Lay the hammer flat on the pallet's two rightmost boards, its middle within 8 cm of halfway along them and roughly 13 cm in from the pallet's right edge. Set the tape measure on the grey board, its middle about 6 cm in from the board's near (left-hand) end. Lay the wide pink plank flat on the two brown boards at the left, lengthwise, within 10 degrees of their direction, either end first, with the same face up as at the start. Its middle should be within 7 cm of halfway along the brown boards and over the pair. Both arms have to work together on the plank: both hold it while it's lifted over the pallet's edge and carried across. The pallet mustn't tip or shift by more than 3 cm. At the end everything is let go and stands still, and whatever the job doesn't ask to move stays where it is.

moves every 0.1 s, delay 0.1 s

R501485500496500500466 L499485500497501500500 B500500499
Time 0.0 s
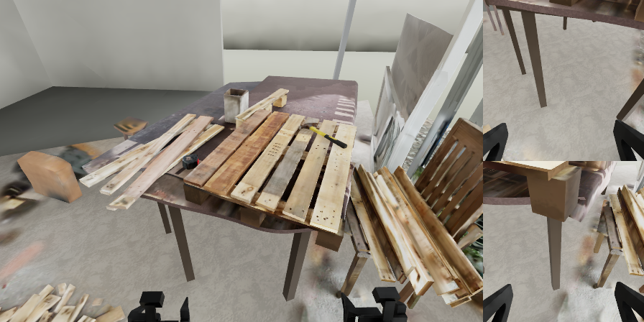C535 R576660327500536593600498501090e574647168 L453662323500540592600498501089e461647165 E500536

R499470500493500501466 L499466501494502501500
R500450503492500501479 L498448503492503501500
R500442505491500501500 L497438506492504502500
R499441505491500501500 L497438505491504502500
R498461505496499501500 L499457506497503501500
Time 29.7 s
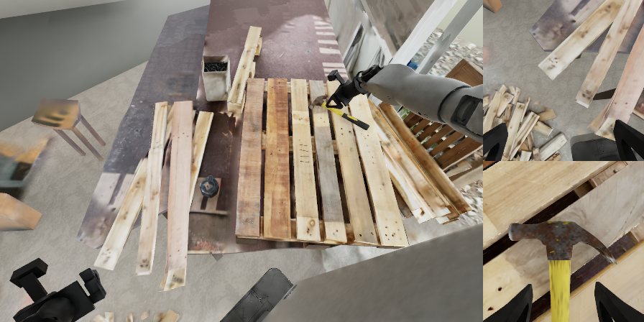C560 R596691438462587532564499577055e632595324 L408647259469582548584500554089e420595125 E458560

R499506500
R500507500
R500507501
R498507500
R497507499
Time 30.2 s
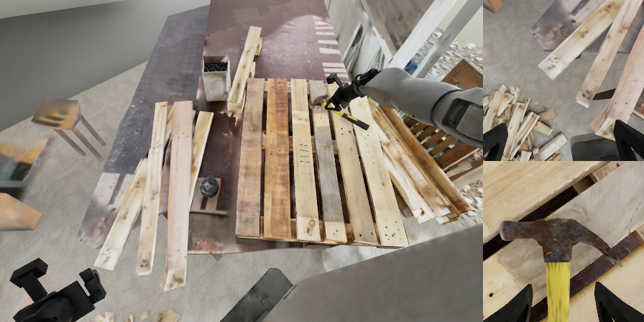C560 R596695438462587532564499577055e629597325 L408647259469582548584500554089e420595125 E458560

R499504500
R499503500
R499503500
R499502500501500500460
R499501499500500500460
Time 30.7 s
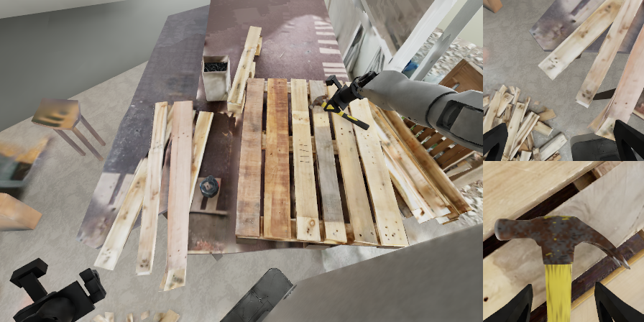C560 R596697438462587532564499577048e628599325 L408647259469582548584500554089e420595125 E458560

R500500498500499500460
R500500500500500500478
R500500500500500500478
R500499500500500500478
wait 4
R502486498500501500490
R502480497500502500490
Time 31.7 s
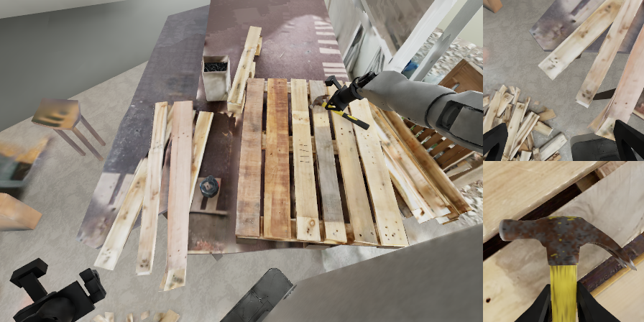C560 R596697437462587532564500577023e628599325 L408647259469582548584500554089e420595125 E458560

R502472495500502500490
R503469501
R503472501502505501490
R504481497501508501490
R504489490500509501490
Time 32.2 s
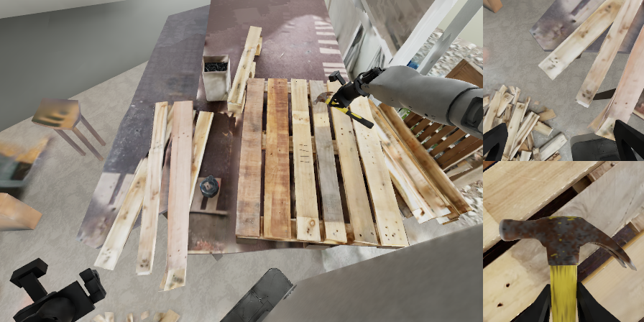C560 R597689435465587535570499572023e637592321 L408647259469582548584500554089e420595125 E458560

R505493486499509500490
R505493487500510500490
R503493490501508501490
R503493489501510501490
R502495490500508501490
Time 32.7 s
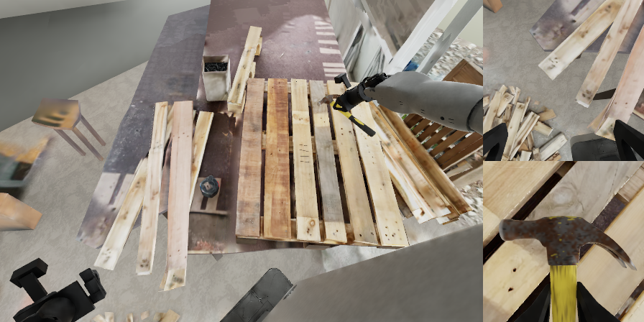C560 R601688429472587540581499558023e645590315 L408647259469582548584500554089e420595125 E458560

R504496485500511501490
R506496481500516501490e511513472
R508495478501519501490e510519465
R507502473500519502490
R505506469498518503490
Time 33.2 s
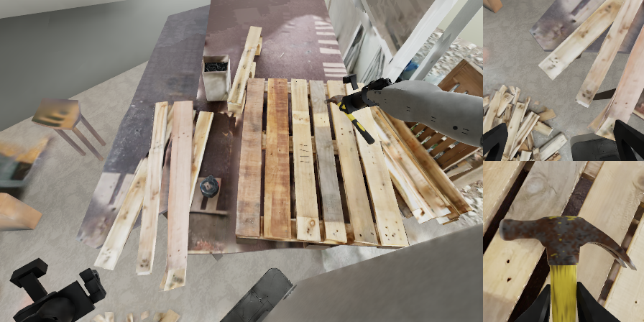C560 R606685423485586548594497534023e650595304 L408647259469582548584500554089e420595125 E458560

R506502473499518502490
R505497478501518502490
R504492482502519502490
R503493481502519502490e497516474
R504496479501518502490e496514476
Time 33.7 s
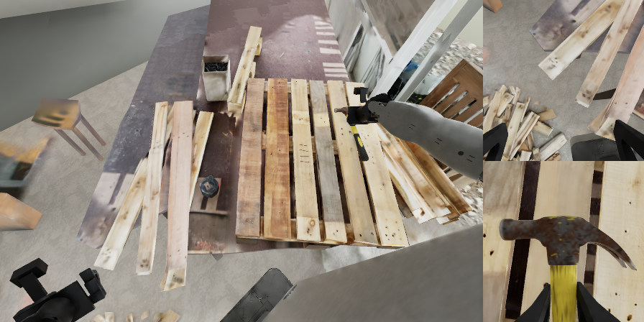C560 R612688409502587549600498500023e649607287 L408647259469582548584500554089e420595125 E458560

R505499482501517502490
R508501485502518501490
R500500492502510502490
R494502500502504503490
R495501507503502502490
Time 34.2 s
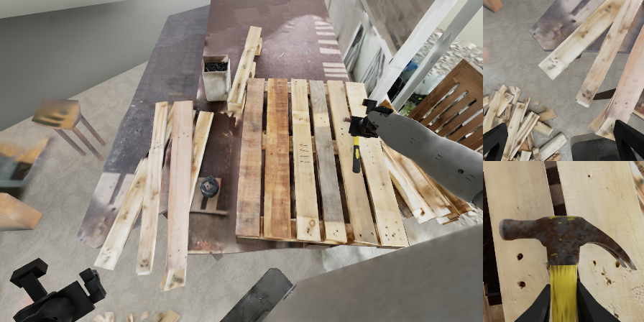C560 R616692399514588546597498475023e645615276 L408647259469582548584500554089e420595125 E458560

R498502508503502500490
R497502506
R498500505
R498498507
R498498509e494504502
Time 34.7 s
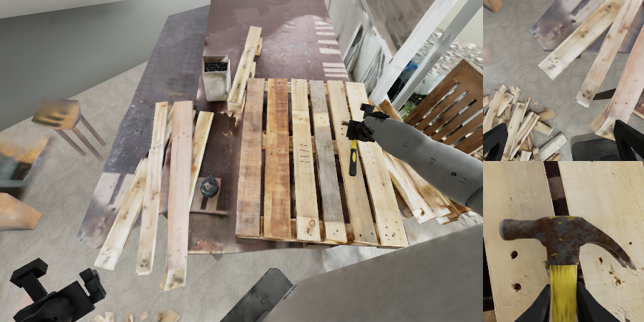C560 R616697398515588546596498472023e644617276 L408647259469582548584500554089e420595125 E458560

R497498509e493505502
R496498507
R496500505
R496499504501500502534
R497498504501501502534
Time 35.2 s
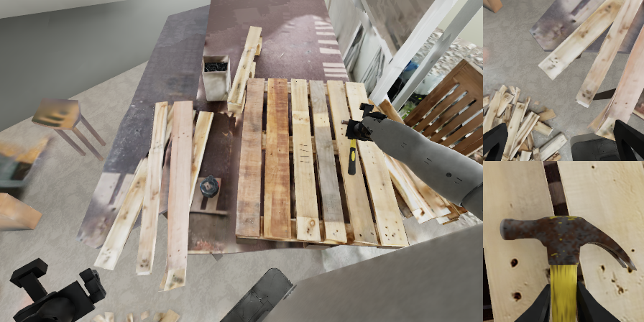C560 R616697400516587548596498472025e642618276 L408647259469582548584500554089e420595125 E458560

R497497503501500501529
R498497502500500501509
R498498501
R498498501
R498498501
R499498500
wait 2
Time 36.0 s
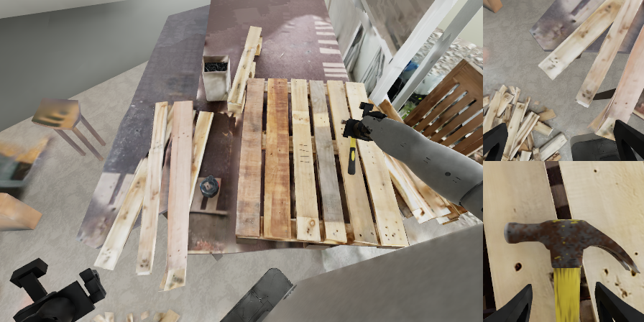C560 R616697401515586548596499472055e642618277 L408647259469582548584500554089e420595125 E458560

hold
R497478499499499500500
R495458498499498500500
R481455495495492499535
R470467489490487499535
R462484486487485500522
R463491488488486500500e515472530
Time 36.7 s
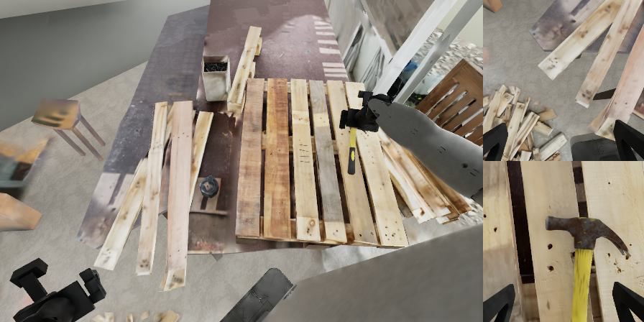C560 R607682398509591540599498483087e645614279 L408647259469582548584500554089e420595125 E458560

R478496494493491500500e518468529
R478493496493490499500e516466533
R475494494490488498500
R478495496493491499500
R475495496495492500500e504475529
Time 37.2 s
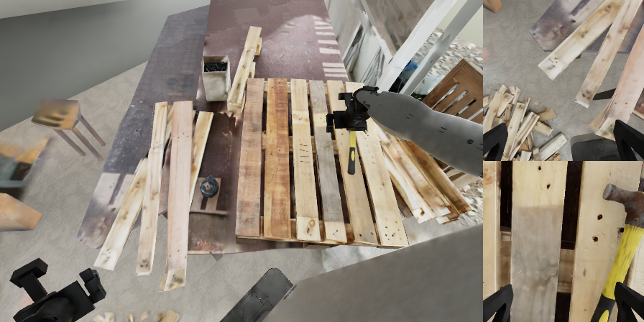C560 R592682393502597525600497502089e650603292 L408647259469582548584500554089e420595125 E458560

R471498490493491500500e505468535
R468497490492489499500e502466541
R465493495495490499500e496474536
R463490498498492500500
R462491497499494501500
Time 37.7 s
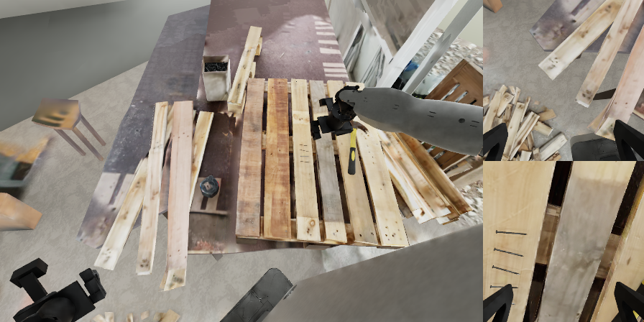C560 R578683387500599513599498517089e649594305 L408647259469582548584500554089e420595125 E458560

R476496496499496501500e495485521
R475498494e495482522
R474495496502498499500e493487521
R464491499504497500500
R471492499502498502500
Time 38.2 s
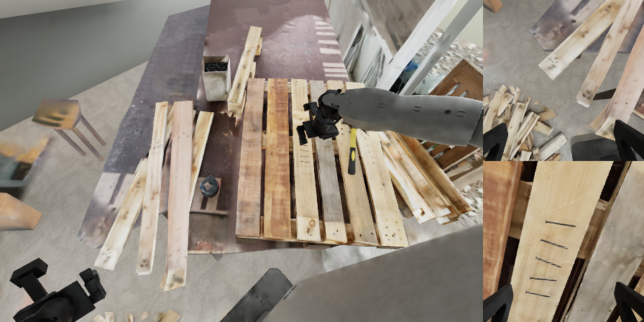C560 R565683382499599511597498523089e645591313 L408647259469582548584500554089e420595125 E458560

R473496496502499502500e491497513
R471501491e489497515
R464497491502498500500
R471489503504499502500
R470493498503499502500e488501511
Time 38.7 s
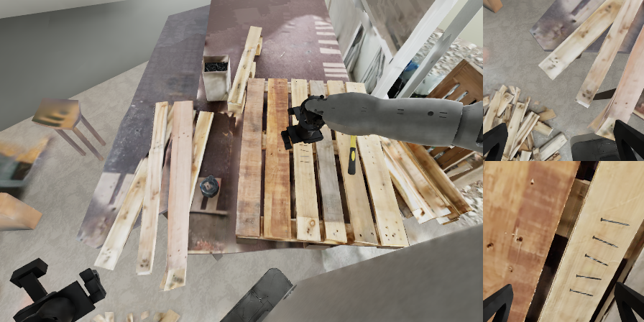C560 R550683378497599513597500525089e640594318 L408647259469582548584500554089e420595125 E458560

R471500491502498500500e486500513
R463498491502498500500
R469491499503499502500
R467491500503499502500
R466495496503499501500e480491524
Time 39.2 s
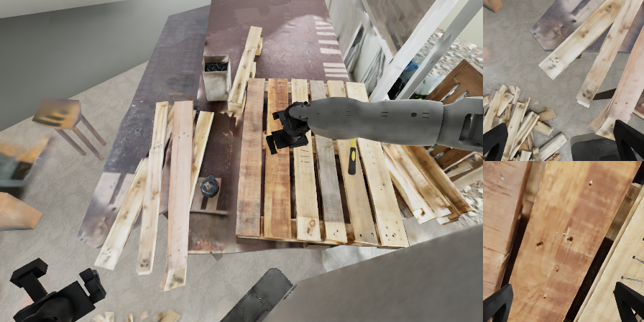C560 R537684373495599515596500528089e633596323 L408647259469582548584500554089e420595125 E458560

R460497491503498501500e474488529
R467493498503499501500e479487525
R461492497504499501500e474487528
R455492496504498501500e468486531
R449493493504498501500e462486534
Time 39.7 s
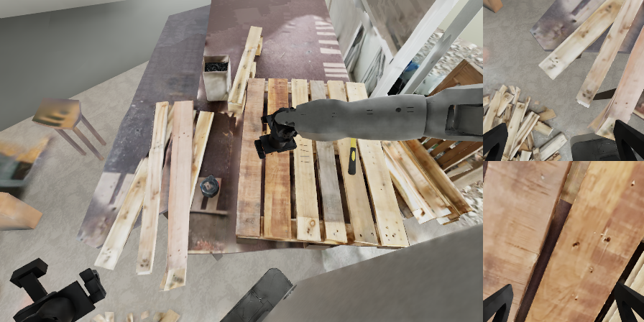C560 R527685369495599516596500530089e627593330 L408647259469582548584500554089e420595125 E458560

R456493494504498501500e467487529
R450493493504498501500e461487531
R444493491505498502500e454487533
R439493489505497502500e447486535
R447493492505498501500e454487530
